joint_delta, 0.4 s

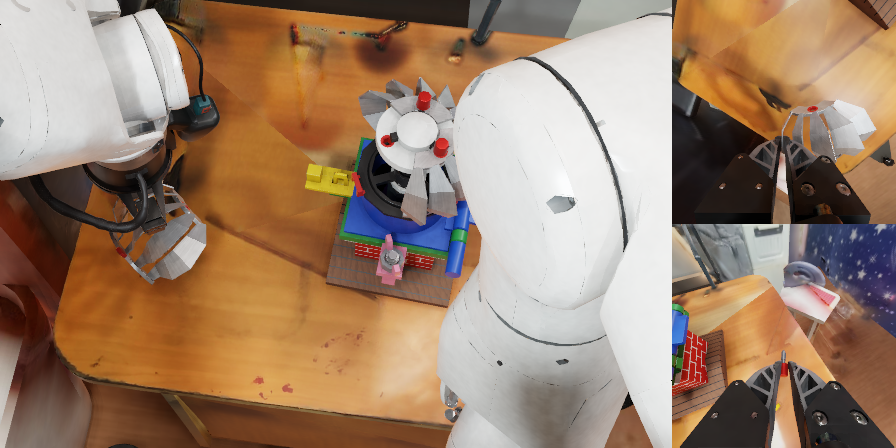R joints 7 -110 -87 -108 -114 -49 16, 354 -194 81, 56 -34 -75, -56 -83 -4, 10. L joints -7 -76 65 -69 -86 32 -17, 489 207 97, 11 11 -99, -92 -36 -15, 1. Camera 95 19 924, 39 -1 -92, -2 -100 0

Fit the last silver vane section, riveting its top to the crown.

R580518523448479545478490 L463538492442502463522499
